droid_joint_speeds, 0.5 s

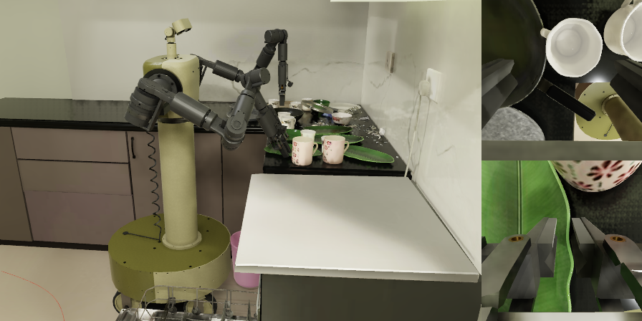R joints -27 83 45 -101 39 111 84, 490 -124 870, 46 16 -87, -35 -87 -34, 13. L joints -157 -78 121 -92 -56 138 -50, 463 379 957, 3 -2 -100, -2 -100 2, 78. Camera 480 -1775 1431, -10 93 -34, 99 11 0

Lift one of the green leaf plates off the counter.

[0.02, 0.00, -0.03, 0.01, 0.01, -0.02, 0.02, 1.00, 0.00, 0.00, 0.00, 0.00, 0.00, 0.00, 0.00, 0.00]
